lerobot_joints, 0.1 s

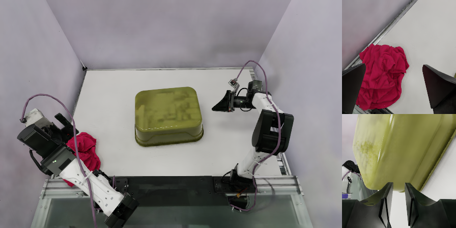R joints -13 103 70 -43 -69 -17, 346 -234 149, 31 89 -33, 41 -44 -80, 19. L joints 52 37 56 -48 16 2, 163 444 275, 73 51 -45, 61 -79 11, 94. Camera -160 -10 949, 51 0 -86, -2 -100 -1
{"right_j1.pos": -13.0, "right_j2.pos": 102.7, "right_j3.pos": 69.9, "right_j4.pos": -43.1, "right_j5.pos": -69.2, "right_j6.pos": -16.7, "right_grip.pos": 20, "left_j1.pos": 51.8, "left_j2.pos": 36.7, "left_j3.pos": 56.5, "left_j4.pos": -48.4, "left_j5.pos": 16.4, "left_j6.pos": 1.7, "left_grip.pos": 99}

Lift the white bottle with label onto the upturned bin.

{"right_j1.pos": -13.0, "right_j2.pos": 102.7, "right_j3.pos": 69.9, "right_j4.pos": -43.2, "right_j5.pos": -69.2, "right_j6.pos": -16.6, "right_grip.pos": 20, "left_j1.pos": 72.1, "left_j2.pos": 33.0, "left_j3.pos": 55.3, "left_j4.pos": -49.2, "left_j5.pos": 5.9, "left_j6.pos": 0.7, "left_grip.pos": 100}
